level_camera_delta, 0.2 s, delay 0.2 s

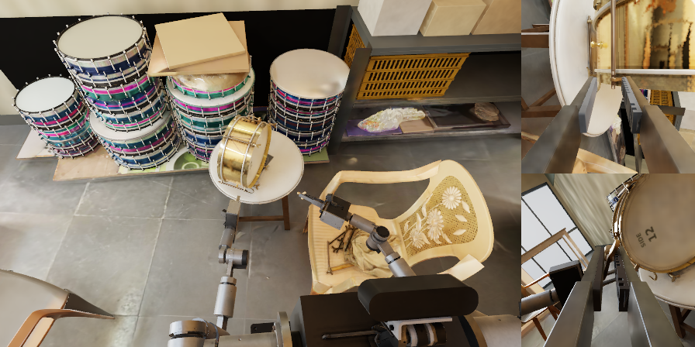R 168 966 591, -87 -2 49, 41 53 74, 8. L -90 1111 652, 12 35 93, 13 -93 34, 22. Camera 1328, 1 81 58, 100 -1 0

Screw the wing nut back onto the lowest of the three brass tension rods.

R500500500500500500492 L503506519500500500501
